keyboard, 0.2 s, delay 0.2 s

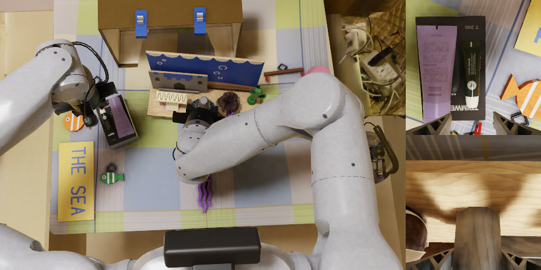R 3 1050 323, 8 68 73, -99 1 10, 26. L -263 956 280, 0 100 0, -93 1 -37, 26. Camera 1116, 0 98 22, 100 0 0

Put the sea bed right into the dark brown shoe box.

R> x26 L> x1
